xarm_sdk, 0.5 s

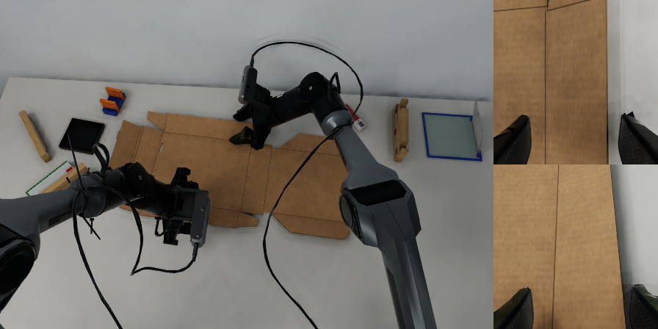R 509 20 28, 4 71 -71, 100 -7 -1, 55. L 303 87 30, 16 -40 -90, -98 8 -20, 51. Camera 14 -31 821, 45 3 -89, 6 -100 0
right.set_servo_cartesian([509.1, 20.5, 28.2, -179.1, -45.1, 85.5])
right.set_gripper_position(470)
left.set_servo_cartesian([302.6, 87.3, 30.2, -167.3, -22.4, -99.4])
left.set_gripper_position(439)

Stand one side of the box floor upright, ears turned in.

right.set_servo_cartesian([499.2, 19.4, 20.0, -179.9, -45.1, 84.8])
right.set_gripper_position(478)
left.set_servo_cartesian([314.6, 89.2, 23.1, -167.0, -21.7, -99.1])
left.set_gripper_position(430)
